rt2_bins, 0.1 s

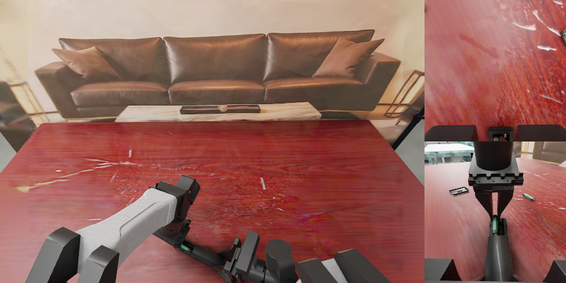R 321 -21 9, 40 88 -25, 91 -41 0, 33. L 364 92 25, 13 26 -96, 92 -40 2, 8. Camera 81 -7 703, 73 1 -69, 1 -100 0

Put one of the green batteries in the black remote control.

0 128 128 128 128 128 128 187 128 128 128 128 128 128 255
